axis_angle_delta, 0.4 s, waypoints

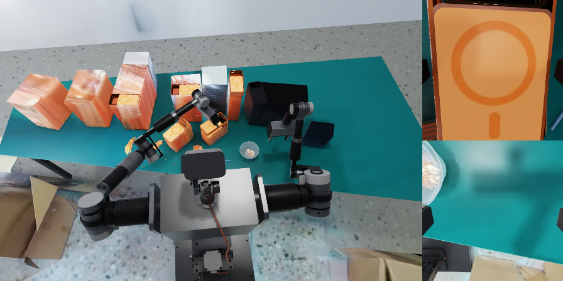R 391 -411 205, -1 1 -100, 1 -100 -1, 82. L 574 -69 150, 1 -27 -96, -83 -53 14, 82. Camera -191 -9 1401, 46 -3 -89, -9 -100 -2

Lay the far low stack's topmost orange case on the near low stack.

right position: -0.2 0.2 -0.1
left position: -0.3 -0.2 -0.4; rotation: 0.50 -0.86 -0.06 3.8; gripper: 8.2
